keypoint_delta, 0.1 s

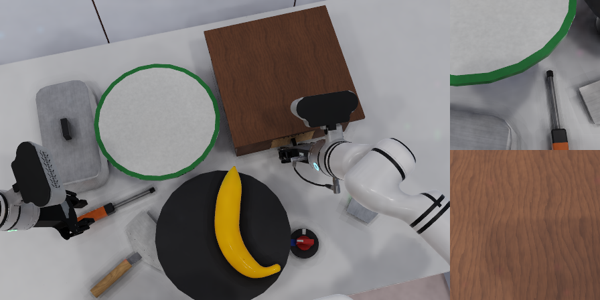R 128 990 344, -23 90 38, 96 14 25, 29. L -249 969 219, 40 90 19, 43 0 -90, 29. Camera 1024, 0 94 33, 100 0 0

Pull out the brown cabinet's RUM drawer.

R502500501495499499504500502 L500500500502500496498500504
